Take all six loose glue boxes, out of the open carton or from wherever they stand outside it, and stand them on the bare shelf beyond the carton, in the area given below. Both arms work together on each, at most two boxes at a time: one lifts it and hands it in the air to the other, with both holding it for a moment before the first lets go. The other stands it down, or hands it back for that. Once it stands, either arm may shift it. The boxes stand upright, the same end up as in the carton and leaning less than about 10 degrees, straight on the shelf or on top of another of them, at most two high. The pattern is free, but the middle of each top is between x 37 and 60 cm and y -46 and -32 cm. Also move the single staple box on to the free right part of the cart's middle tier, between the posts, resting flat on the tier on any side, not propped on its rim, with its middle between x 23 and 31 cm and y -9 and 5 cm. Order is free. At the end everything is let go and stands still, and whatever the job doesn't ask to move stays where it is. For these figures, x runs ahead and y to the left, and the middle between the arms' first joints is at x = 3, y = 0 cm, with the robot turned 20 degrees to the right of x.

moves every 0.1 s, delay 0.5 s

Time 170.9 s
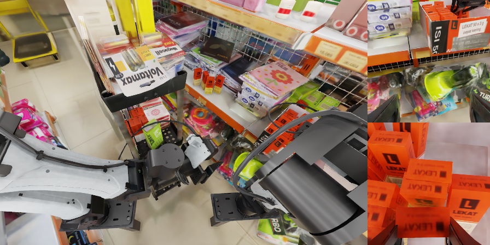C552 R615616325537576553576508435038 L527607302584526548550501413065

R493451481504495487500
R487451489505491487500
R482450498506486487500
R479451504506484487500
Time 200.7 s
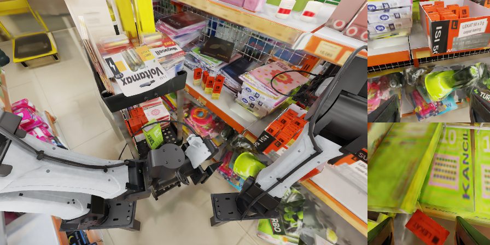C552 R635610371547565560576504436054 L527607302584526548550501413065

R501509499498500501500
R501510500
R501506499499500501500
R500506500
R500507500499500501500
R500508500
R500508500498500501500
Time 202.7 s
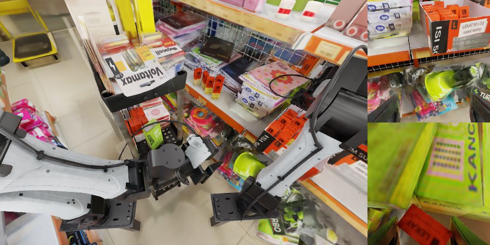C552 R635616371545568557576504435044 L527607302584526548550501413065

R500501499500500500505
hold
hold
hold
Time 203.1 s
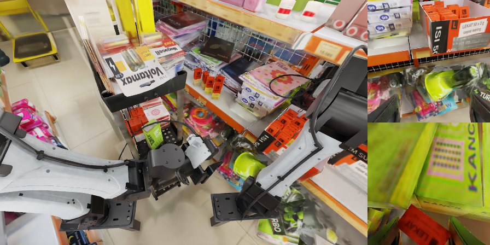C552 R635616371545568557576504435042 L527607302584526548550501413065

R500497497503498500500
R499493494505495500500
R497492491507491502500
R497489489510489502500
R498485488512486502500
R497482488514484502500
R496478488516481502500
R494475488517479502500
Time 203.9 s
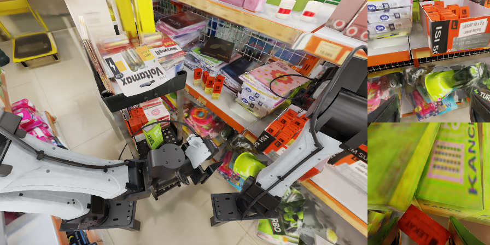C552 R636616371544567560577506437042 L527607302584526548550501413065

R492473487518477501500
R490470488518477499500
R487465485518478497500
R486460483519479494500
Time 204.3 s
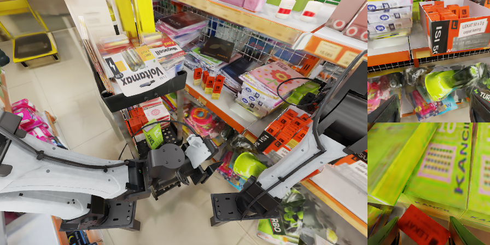C552 R638615367536560571583515446042 L527607302584526548550501413065

R487449477518485490500
R487440472517490487500
R488447465514493487500
R490460460512493489500
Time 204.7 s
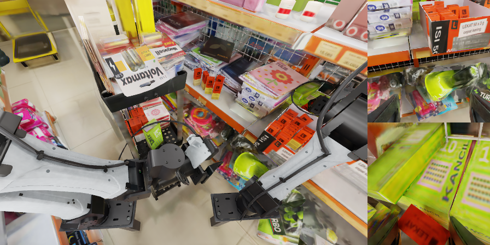C552 R641609363522547585590523463042 L527607302584526548550501413065

R492477460509494493500
R488488459506494495500
R483490458504495496500
R481489459503496495500
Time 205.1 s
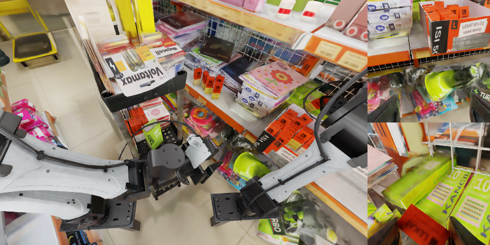C552 R641595356517529594596519477042 L527607302584526548550501413065

R479489459502498495500
R477492459501499496500
R477493461501500496500
R478491461500502495500
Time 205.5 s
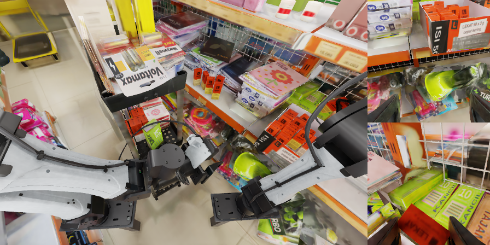C552 R642589343517519597597514480042 L527607302584526548550501413065

R478491460500504495500
R479490461500505494500
R482490461498507494500
R485492460497508496500
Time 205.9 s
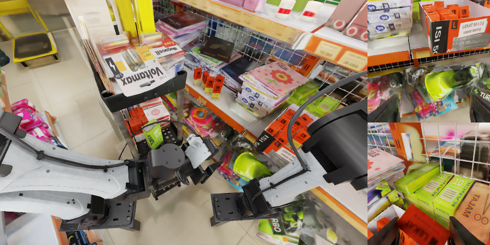C552 R639587329519519596597514478042 L527607302584526548550501413065

R488492465496507494500
R496496466493508494500
R503499465489509494500
R506495474490507492500
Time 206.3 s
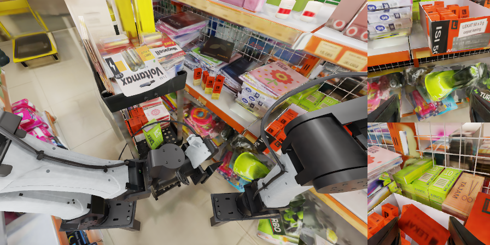C552 R634585316528520594594513470042 L527607302584526548550501413065

R513504478487505493500
R516516479484504499500
R515516482486504500500
R516522485485501499500
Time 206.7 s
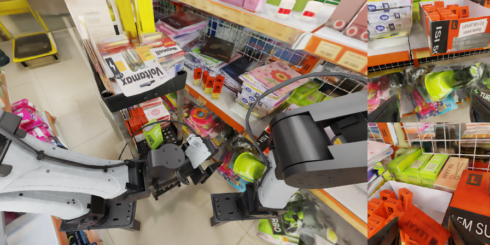C552 R631587303536527589589517458042 L527607302584526548550501413065

R516526488484499501500
R515525490486498502500
R514527492485496502500
R514524494486494502500
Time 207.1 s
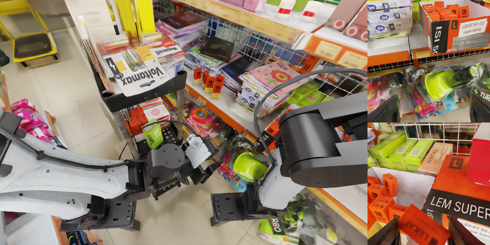C552 R634591297541538583586513451042 L527607302584526548550501413065

R511517497489494500500
R509515497491495500500
R507512498492495499500
R506507499494496499500
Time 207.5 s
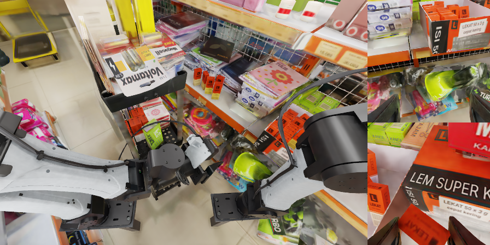C552 R639601293539552576586511449042 L527607302584526548550501413065

R504507500496496500500
R504505500497497499500
R504506501497497500500
R503502502498497499500
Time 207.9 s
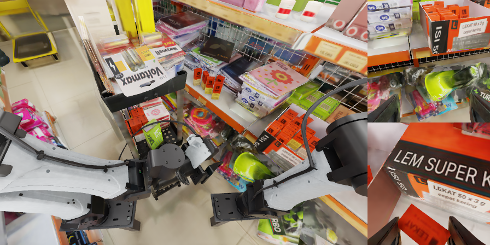C552 R642609291533562571587509452042 L527607302584526548550501413065

R503501502
R503501502
R503503502
R501505502500498500500
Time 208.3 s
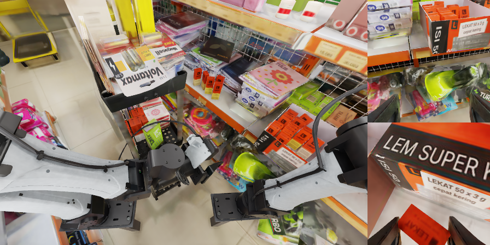C552 R643614290530566569589508454042 L527607302584526548550501413065

R499505502
R499504502
R499504502
R499504502
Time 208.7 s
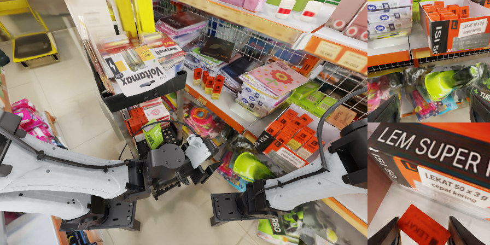C552 R644615290529567568589507455042 L527607302584526548550501413065

R499504502
R499504502
R499504502
R498504502
R498504502
R499502501500499500530
R500500500500500500530
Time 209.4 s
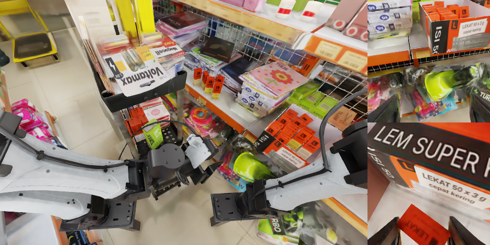C552 R645616290529567568589506456042 L527607302584526548550501413065

R500498500500500500515
R500496501
R500497501500504499500
R500497501499507500500
R496499501499514502500
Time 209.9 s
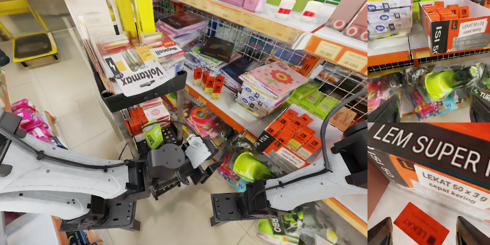C552 R645617290529567568589506456064 L527607302584526548550501413065

R493499501499518503500
R492497500499522504500
R491499499499525506500
R492502499499526507500
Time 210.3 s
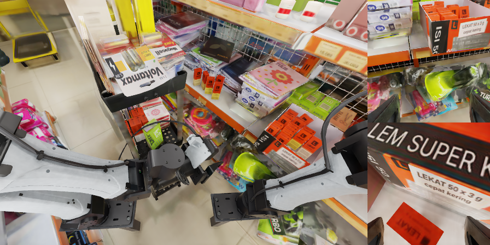C552 R646617290531568567589504455071 L527607302584526548550501413065

R492503497499528507500
R493504496499528506500
R494503494499528505500
R495502493499525505500
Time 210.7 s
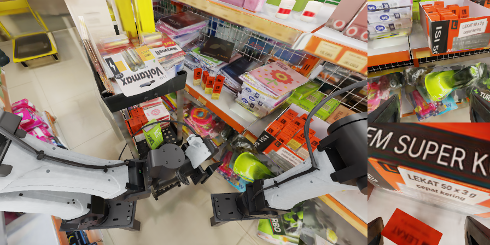C552 R647618290542569559581500442071 L527607302584526548550501413065

R495502493499522504500
R496501493499515502500
R496499494500510501500
R496498495500507501500
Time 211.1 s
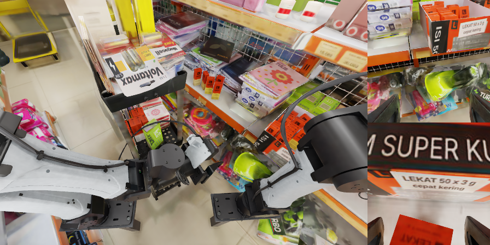C552 R646619291552572546566500425071 L527607302584526548550501413065

R495497497501504500500
R495497499501503499500
R495496499
R495496499
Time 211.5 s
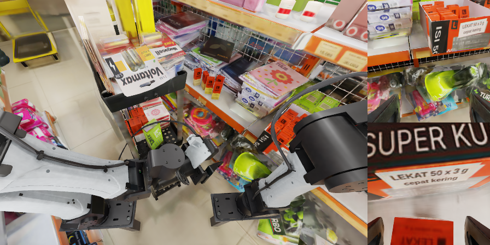C552 R646620290557575535552500415071 L527607302584526548550501413065

R495496499
R495496499
R495496499
R495496499
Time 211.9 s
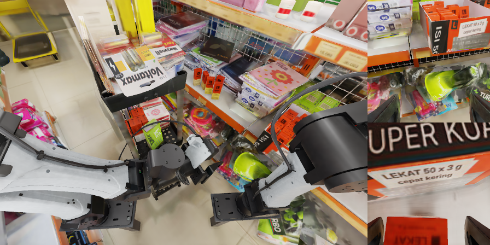C552 R646620289557575533550500413071 L527607302584526548550501413065

R495496499
R497497500
R498499500
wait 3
R498500502500500501495
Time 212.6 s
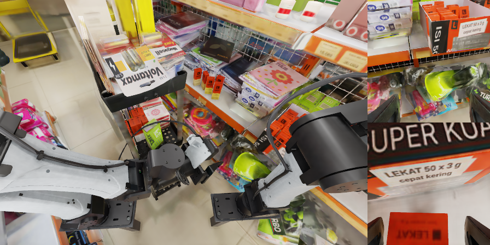C552 R645619289558575533549500413071 L527607302584526548550501413065

R497500503500500500495
R498500503500500500490
R498500502500500500490
R500500501500500500490
R500500500500500500490
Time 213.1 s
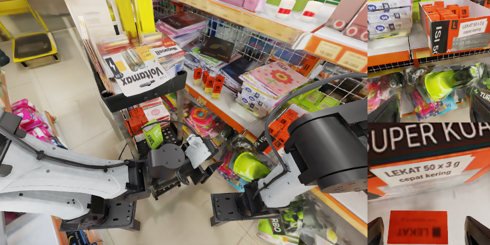C552 R645619289558575532548500412070 L527607302584526548550501413065

R495489498500500500490
R491477497500500500490
R486465495500499498490
R487455494501498494490
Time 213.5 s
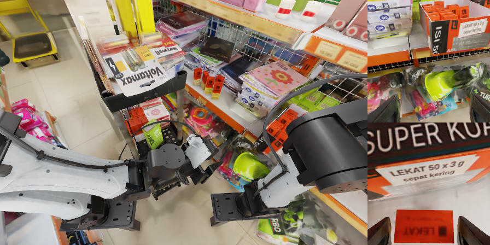C552 R644619290558575532548500412057 L527607302584526548550501413065

R489451494501497492490
R487452495501494491490
R484454498501491492490
R481454499500489492490
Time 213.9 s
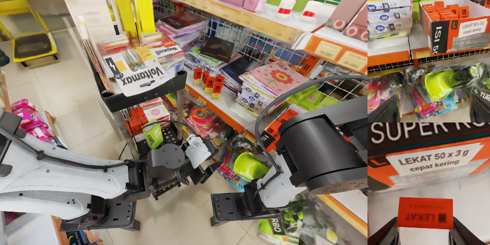C552 R640618290555577532548502412042 L527607302584526548550501413065

R490463501500491492490
R488465505500488491490
R480467508501485493492
R476464509501483492493
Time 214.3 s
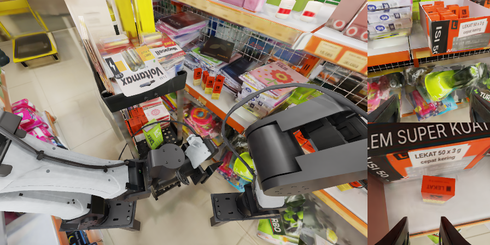C552 R632607288557575533549502413026 L527607302584526548550501413065

R475463515501479490495
R473468521501476491495
R479475519501479492500
R479479524501478492500
